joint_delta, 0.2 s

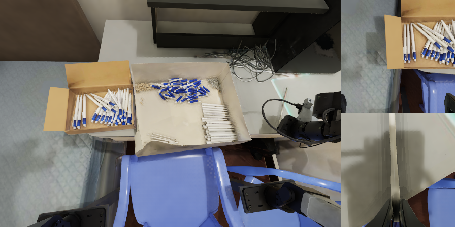R joints -20 73 36 -36 6 14, 223 -431 34, 23 -19 -95, -57 -82 3, 10. L joints 14 78 98 -84 6 12, 277 384 296, 45 0 -89, 2 -100 1, 98. Camera 153 35 530, 33 -8 -94, -11 -99 5

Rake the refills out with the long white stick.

R471477489526455408490
